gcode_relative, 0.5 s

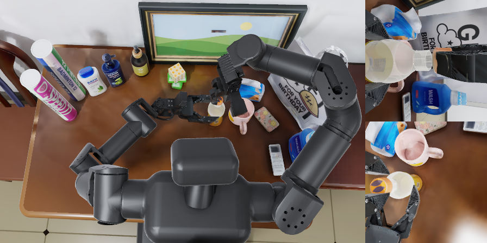R 385 -81 232, 0 0 -100, -33 94 0, 32. L 385 -84 124, 9 -96 -26, -100 -9 -1, 68. Camera -47 36 1352, 29 1 -96, 4 -100 0

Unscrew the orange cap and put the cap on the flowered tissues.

T1 G91 G1 X1.4 Y-77.8 Z-14.2 A-0.4 B0.1 C3.2 S15.0
T2 G91 G1 X-2.0 Y9.2 Z0.1 A-0.1 B0.4 C0.1 S101.8
